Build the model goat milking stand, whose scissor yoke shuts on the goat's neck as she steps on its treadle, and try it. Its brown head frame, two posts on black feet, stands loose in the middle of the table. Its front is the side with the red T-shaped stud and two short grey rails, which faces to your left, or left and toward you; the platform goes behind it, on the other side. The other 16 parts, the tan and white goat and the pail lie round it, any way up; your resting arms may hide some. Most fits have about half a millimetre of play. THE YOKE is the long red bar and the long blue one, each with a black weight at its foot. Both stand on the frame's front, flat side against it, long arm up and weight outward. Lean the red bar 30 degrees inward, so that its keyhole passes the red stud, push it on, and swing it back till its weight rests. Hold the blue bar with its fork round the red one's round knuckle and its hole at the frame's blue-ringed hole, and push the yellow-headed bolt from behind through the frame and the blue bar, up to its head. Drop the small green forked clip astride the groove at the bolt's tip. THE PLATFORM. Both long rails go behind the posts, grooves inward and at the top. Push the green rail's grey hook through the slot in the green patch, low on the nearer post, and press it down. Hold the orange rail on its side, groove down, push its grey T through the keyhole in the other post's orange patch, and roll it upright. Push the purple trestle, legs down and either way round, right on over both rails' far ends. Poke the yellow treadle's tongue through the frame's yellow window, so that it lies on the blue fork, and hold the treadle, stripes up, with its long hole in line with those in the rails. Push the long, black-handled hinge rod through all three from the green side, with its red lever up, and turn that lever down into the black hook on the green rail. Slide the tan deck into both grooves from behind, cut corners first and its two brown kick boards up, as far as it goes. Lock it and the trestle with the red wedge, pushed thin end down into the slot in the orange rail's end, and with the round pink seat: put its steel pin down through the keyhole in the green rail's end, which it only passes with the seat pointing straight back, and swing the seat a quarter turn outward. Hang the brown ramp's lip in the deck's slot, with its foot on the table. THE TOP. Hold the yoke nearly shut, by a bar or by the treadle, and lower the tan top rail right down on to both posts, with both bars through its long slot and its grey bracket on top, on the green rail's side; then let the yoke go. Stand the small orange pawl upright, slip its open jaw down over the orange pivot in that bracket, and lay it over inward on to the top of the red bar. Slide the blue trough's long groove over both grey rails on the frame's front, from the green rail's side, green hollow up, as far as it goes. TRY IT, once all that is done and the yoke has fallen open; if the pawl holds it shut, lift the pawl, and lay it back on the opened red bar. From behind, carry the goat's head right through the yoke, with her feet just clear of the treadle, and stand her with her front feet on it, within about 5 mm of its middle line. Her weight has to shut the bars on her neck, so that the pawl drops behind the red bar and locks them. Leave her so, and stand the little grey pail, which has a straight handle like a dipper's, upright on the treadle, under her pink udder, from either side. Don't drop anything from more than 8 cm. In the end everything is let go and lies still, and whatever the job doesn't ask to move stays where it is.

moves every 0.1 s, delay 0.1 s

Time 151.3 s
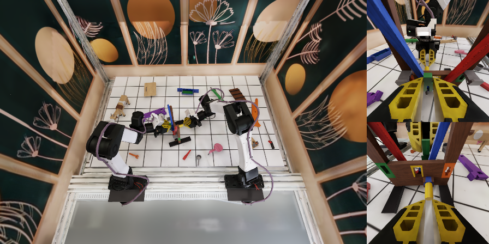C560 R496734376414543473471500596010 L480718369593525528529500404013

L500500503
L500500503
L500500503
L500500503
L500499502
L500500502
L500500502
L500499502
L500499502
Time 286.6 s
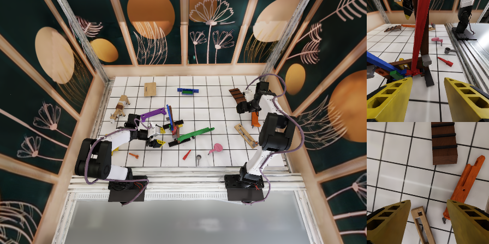C560 R594721394492591540599503514063 L474717348591541504504501400054

R572523512511537495500
R549530508505524496500
R530535504500515496500
R517526501499509496500
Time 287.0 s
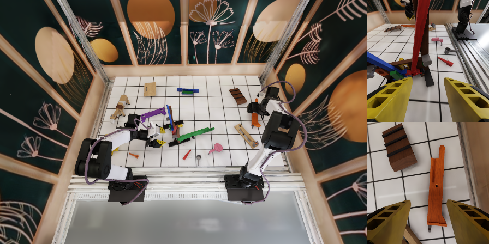C560 R610727395505589546599502485063 L474717348591541504504501400054

R514515501500506495500
R513507502502505495500
R513506502502505495500
R513506501501505495500
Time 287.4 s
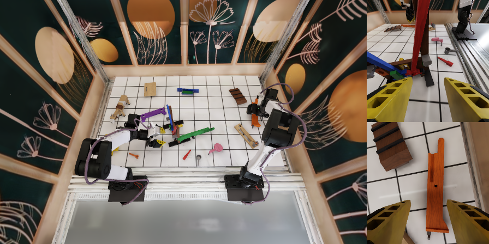C560 R611732395505590544598503482063 L474717348591541504504501400054

R513507500501505495500
R511506499501505496500
R508505499500504497500
R506502500500502498500
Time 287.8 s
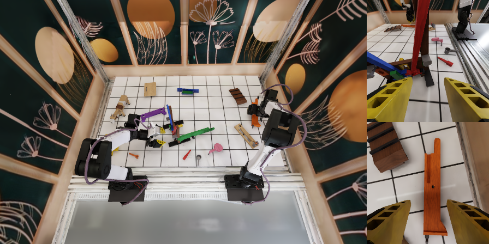C560 R613733395509589545598501479063 L474717348591541504504501400054

R503500501
hold
hold
hold
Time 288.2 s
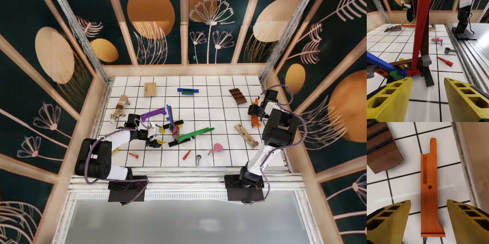C560 R614733395511589545597499478063 L474717348591541504504501400054

hold
R501503505501500500500
R503506511503500499500
R504511513
R504512513
R503509511
R502506509501500499500
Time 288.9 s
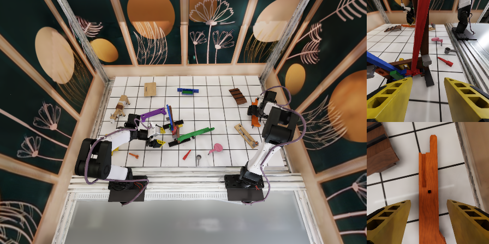C560 R615738397511589545597499478063 L474717348591541504504501400054

R502504509
R502503509
R501501509
R501498510
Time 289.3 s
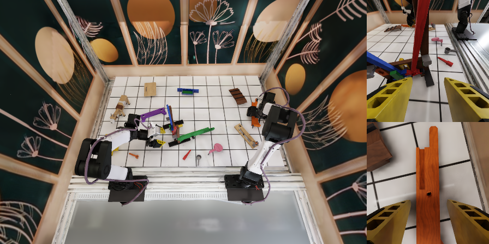C560 R615741397511589544597499477063 L474717348591541504504500400054

R501496510
R501496508
R500496508
R500496507
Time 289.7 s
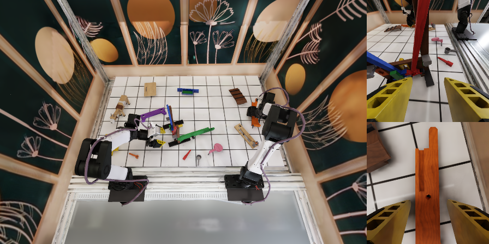C560 R616742398512589544597499477063 L474717348591541504504500400054

R500496507
R500496507
R500496506
R499496505
R499496503
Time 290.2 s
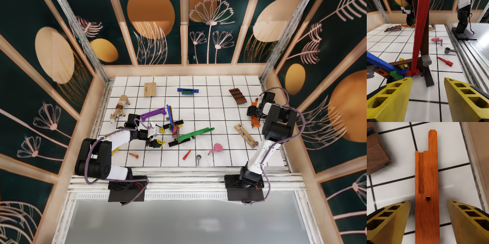C560 R616742399512588545597498477063 L474717348591541504504500400054

R500497502
R500498501
hold
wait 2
R500499500500500501460
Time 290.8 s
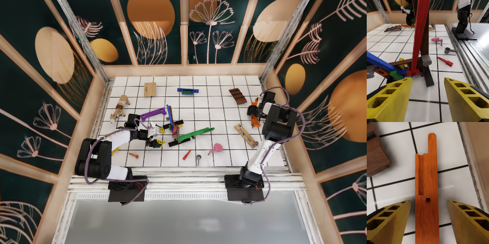C560 R616741399512588546597498477063 L474717348591541504504500400054

R500499500500500501460
R499499500500500501460
R499500500500499500463
R499500500499500500463
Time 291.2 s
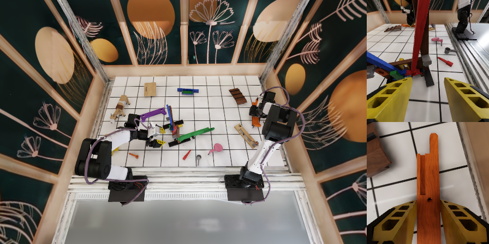C560 R616741399513588546597498477038 L474717348591541504504500400054

R499500500500500500463
R500500499
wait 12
R499498498499500501490
R498495497498500501490
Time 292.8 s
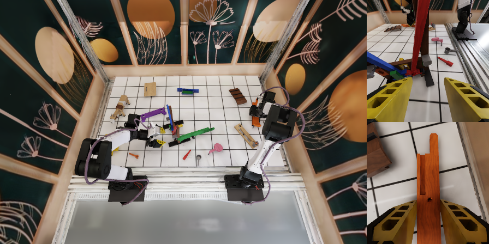C560 R616741399513588546597498477038 L474717348591541504504500400054

R498493496
R497491495497500501490
R499479498498500501490
R500467500500500500490
R500469500
R501472502
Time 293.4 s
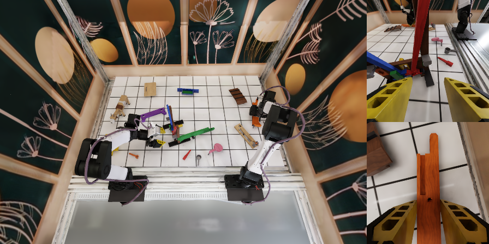C560 R616740399512589544597499477038 L474717348591541504504500400054

R501477503
R501480504
R501480504
R502480505
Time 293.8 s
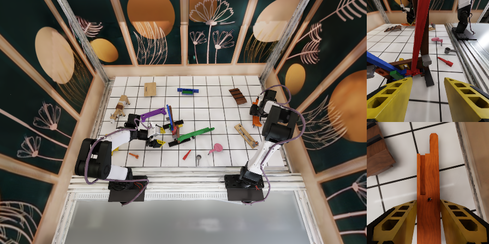C560 R616738398512589543597499477038 L474717348591541504504500400054

R502481505503500499490
R501487504
R500495501
hold
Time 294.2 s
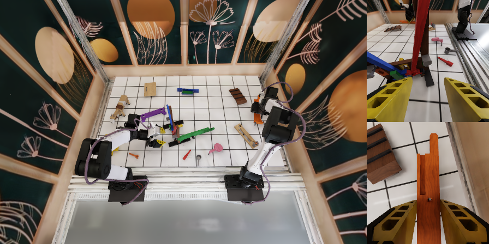C560 R617733400513588546597498477038 L474717348591541504504500400054

R500503498
R500502500
R500502500
hold
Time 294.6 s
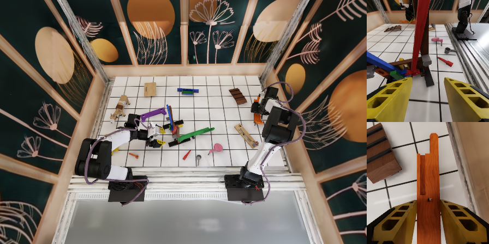C560 R616733399512588545597498477038 L474717348591541504504500400054

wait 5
R492491502499494498490 L491501495499503502500
R484481503498489496490 L482503490499505504500
R465466514501479492490 L470495491499505504500
R448454524505471488490 L463486491499504502500
R435449526508467486490 L462471489500504499500
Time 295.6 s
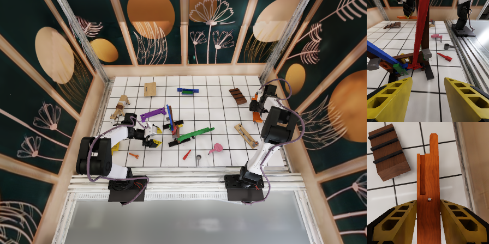C560 R611728402510588546599495488038 L468717348589545504504501400054

R431450525509466485490 L465460484499505497500
R431456518509467485490 L472444484499504495500
R432460514510467485490 L478432486498502493500
R431461508510468485490 L484425498507499497500
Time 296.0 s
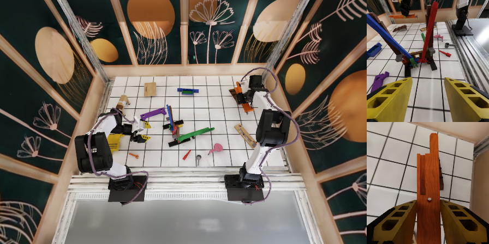C560 R587714412502582557596482522038 L454705351589545507504506400054

R430459506512468485490 L488423511515497500500
R428457503514468485490 L491420517525496503500
R427457499515468485490 L492416520533495505500
R428457495516469486490 L492412516539494506500
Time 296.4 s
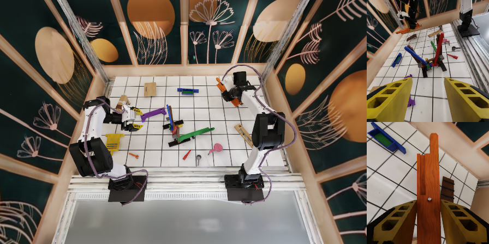C560 R563705414491577563580468551038 L449682358587546519506529404054

R428456493517470487490 L492410515543493507500
R429455489518471488490 L492421511543492508500
R429453486519471489490 L493432507541491509500
R430453481521471490490 L505471517529491508500
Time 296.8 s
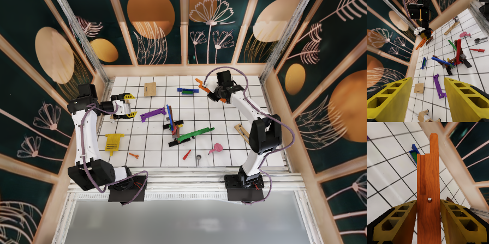C560 R538696411478572566554453570038 L446657362580541544506567426054

R431452479522471491490 L515504531519491506500
R432451474523472492490 L531522541511493502500
R432449473524472493490 L538517547510493498500
R434447468525473495490 L535503536511494497500
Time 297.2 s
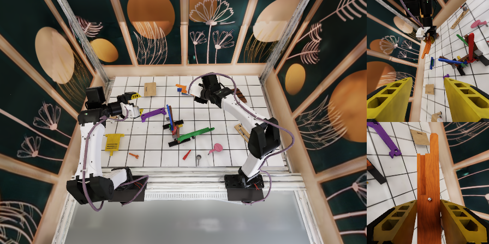C560 R514687402463566565525439576038 L455661365578538550503577437054

R435446465525473497490 L529496526510496496500
R442447464524476499490 L515494516507497497500
R447448464523478501490 L506497510504498499500
R460455472519484503490 L500497508503497499500
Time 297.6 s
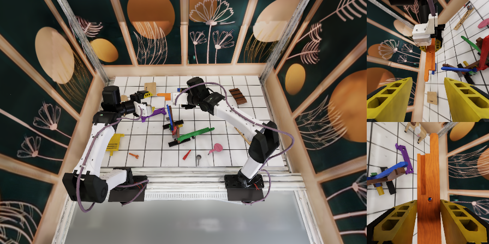C560 R493678388448559562498427568038 L465663370579534551504580440054

R470460479515489505490 L499498506503498500500
R483467492512495505490 L500498506503498499500
R491471500510498506490 L500498506503498499500
R495473503509499506490 L500498506503498500500
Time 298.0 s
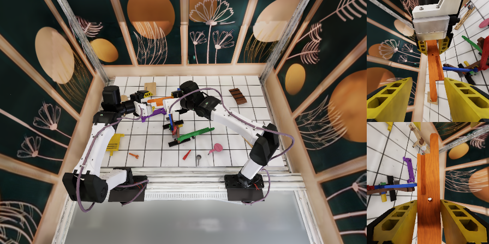C560 R484673380441556559489422562038 L465663370579534551504580440054

R495473504508500506490 L500498506503498500500
R495474503508500507490 L500498505
R495474503508500507490 L500499504
R495477503507500506490 L499499502
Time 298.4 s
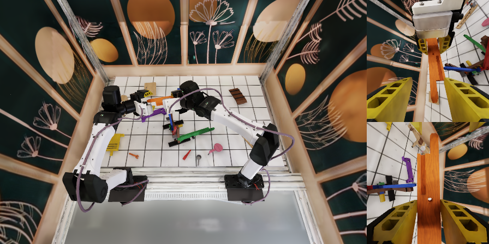C560 R484672381441554560489421560038 L465663371578533553505581442054

R496483502505500505490
R496491501502500503490
R498497500
R499500500
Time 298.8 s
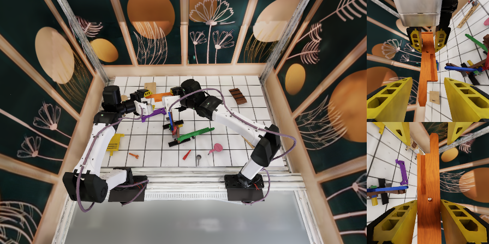C560 R483666381438548563493417556038 L465662372578533554505582443054

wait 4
R500502500
R500503500
R500503500
R500503500
R500503500 L504500506501499499500
R500502500 L508499512502498499500
R500503500 L512501515
R500503500 L513504515
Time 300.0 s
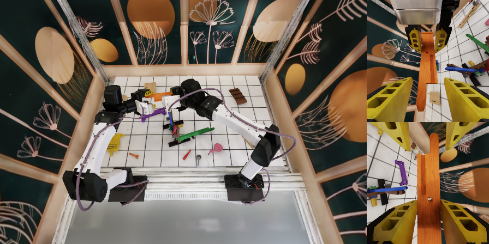C560 R483666381438547563494417556038 L466663373578532554506582443054

R500503500 L510504512501498499500
R500502500 L508503509
R500502500 L507501508
R500502500 L507501508501500499500
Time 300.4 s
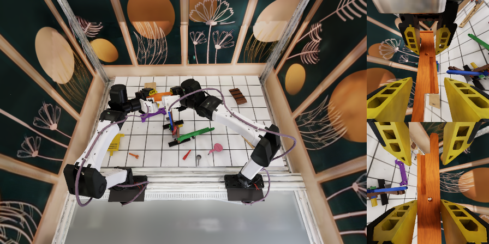C560 R483666381438547563494417556038 L470665375578533554506581442054

R500502500 L506501506
R500502500 L506501505
R500502500 L504499503
R500502500 L503498502
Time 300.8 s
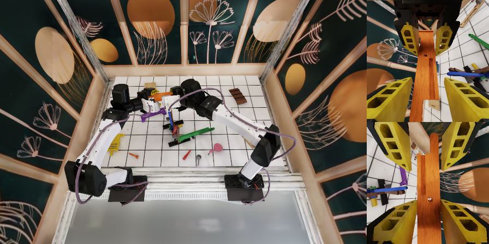C560 R483666381438547563494417556038 L471666377578532553506581442054

R500502500 L501499503
R500502500 L501500502
R500502500 L501500502
R500502500 L501500502
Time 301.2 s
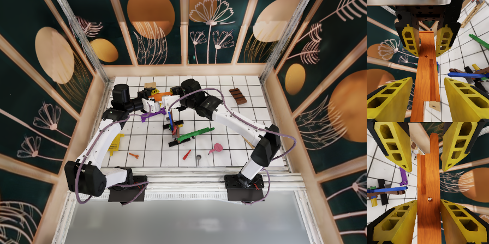C560 R483666381438547563494417556038 L472665377578532554506582442054

R500502500 L501499502
R500502500 L501499502
hold
hold
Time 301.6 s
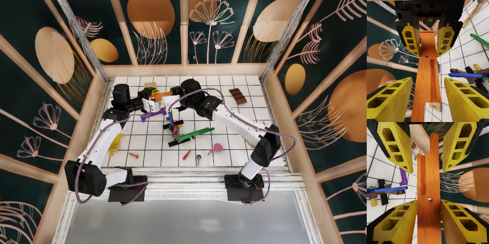C560 R483666381438547563494417556038 L472665377578532554507582443054

hold
hold
hold
L500500500500500501460
L500500499500500501460
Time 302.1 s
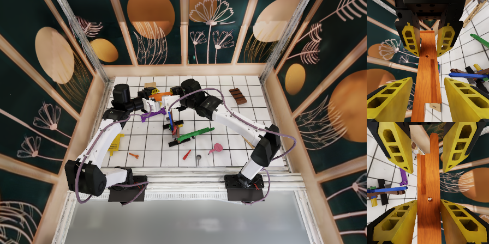C560 R483666381438547563494417556038 L472665377578531554507582443046

L500500500500500501463
L500500500500500501463
R500502500 L500500500500500500463
hold
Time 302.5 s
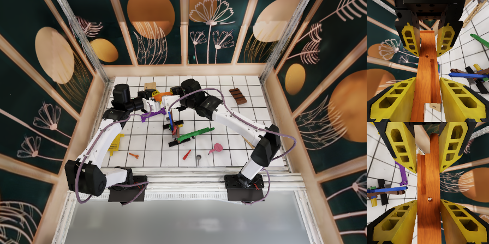C560 R483666381438547563494417556038 L472665377578531554507582443038

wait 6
R500502500500500499514
R501503500500500499512
R506501494499500498510
R512500489498499497500
R520490481499499498500
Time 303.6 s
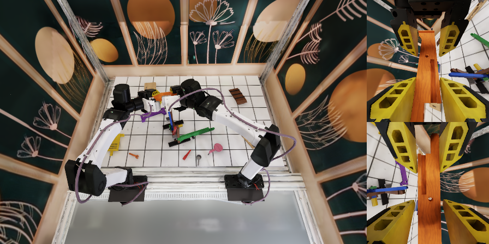C560 R483666381439548563493418557049 L472666378578532555507582443038

R527477474501499501500
R524476476
R518484483
R509500491
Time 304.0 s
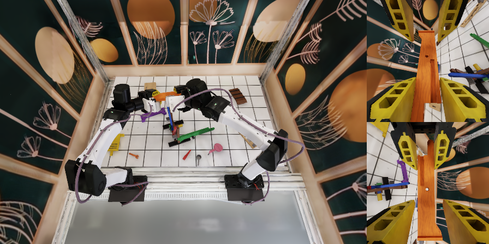C560 R488660376438546563495417555049 L472666378578532554506582443038

R505510494499500497500
R505510495499500497500
R504510495
R504506496
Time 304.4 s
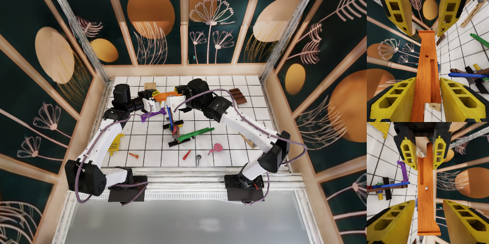C560 R489660375438547563494417556049 L472666378578532554506582443038

R504500497
R503495497
R502493498
R501495499
